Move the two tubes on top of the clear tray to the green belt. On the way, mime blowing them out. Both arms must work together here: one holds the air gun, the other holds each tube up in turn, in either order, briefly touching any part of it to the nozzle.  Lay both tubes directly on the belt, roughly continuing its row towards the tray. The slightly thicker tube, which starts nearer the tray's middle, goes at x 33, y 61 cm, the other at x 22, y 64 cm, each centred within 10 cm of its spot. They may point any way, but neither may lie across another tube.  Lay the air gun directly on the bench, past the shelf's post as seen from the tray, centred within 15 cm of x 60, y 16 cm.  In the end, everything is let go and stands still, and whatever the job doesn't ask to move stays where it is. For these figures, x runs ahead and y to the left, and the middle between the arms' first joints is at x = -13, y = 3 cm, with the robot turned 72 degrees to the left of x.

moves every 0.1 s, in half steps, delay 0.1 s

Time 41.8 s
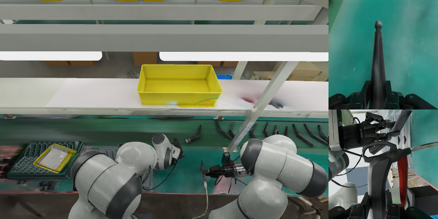C547 R562730333402521497522597492027e589613294 L513752365526596510535500406025e459610285

R564520500493504470490 L499518557500486500490
R562522501493504470490 L504518557500484500490
R563520503493504470490 L504518557500482500490
R564518502493504470490 L506520557500482500490
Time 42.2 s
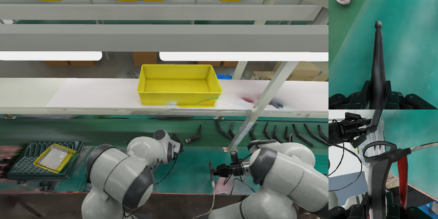C547 R575734335409542500542590487027e590610283 L514756376525596513545500411025e466613292

R566520501492504468490 L506522557500482500490
R564520502493504470490 L506520557502482499490
R563520503493504470490 L505520555502482499490
R564524502491504471490 L505520555503480501490
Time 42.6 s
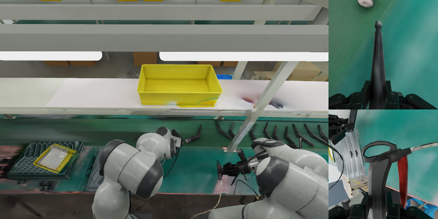C547 R589738336421561501559578481027e591609276 L515760386523596516557500418025e473618298

R565522504493502470490 L506520557501482502490
R563522503494502472490 L508520558501482502490
R563522505494504472490 L506518557500482500490
R563522503493504475490 L509518555500482500490
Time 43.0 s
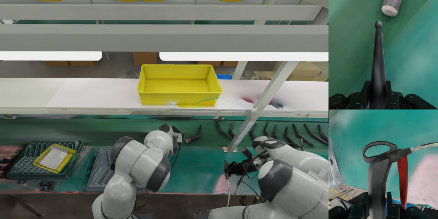C547 R603743338435576501573563476027e591608274 L517763397521596519567500426025e479623304

R565522504493504475490 L511516554500482500490
R565524504493502475490 L516514554500484500490
R565526504493502475490 L517514554501484502490
R563526503494502476490 L519512553501484502490
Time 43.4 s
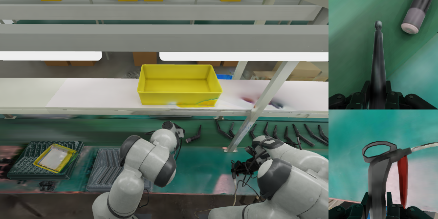C547 R616747340450586500583548471027e591609276 L520766407519596522576500435025e484629309

R567526503496502476490 L522510554501484502490
R567526503494504476490 L526506552500486500490
R566526506494504476490 L527506551501486502490
R564526506495502478490 L528506547501486502490
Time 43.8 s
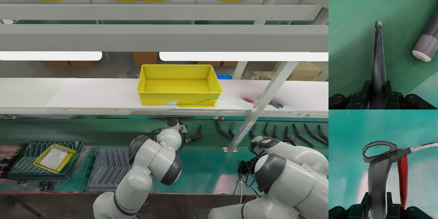C547 R630752342464593499588533467027e591610281 L526768416516596523583500444025e490636312

R566528506495502478490 L531504545501486502490
R565528504494502481490 L532502547500488500490
R566526506494502481490 L528502549501488502490
R564526506495502480490 L528504549499488503490
